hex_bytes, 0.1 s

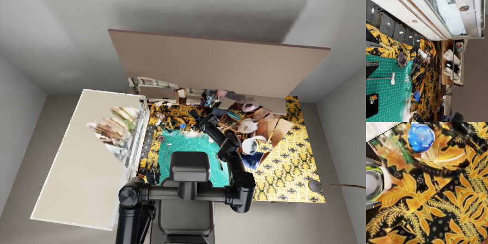R 115 1389 592, -26 93 27, 72 0 70, 49. L -171 1263 249, 3 37 93, 100 0 -3, 20. Camera 1405, 1 91 41, 100 -1 0

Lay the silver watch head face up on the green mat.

8088077F08028087FFF14800800800800800800CF1
